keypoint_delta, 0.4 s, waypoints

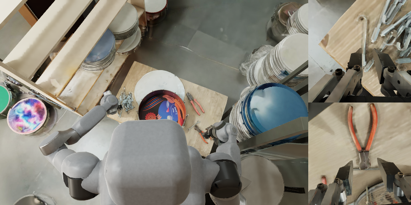R 293 1347 267, -17 96 21, -74 2 -68, 41. L -271 1389 416, -4 99 14, 92 -1 38, 19. Camera 1415, -2 95 33, 100 2 0

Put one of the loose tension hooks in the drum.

R500500500503500503496500497 L498514501482501492516500506
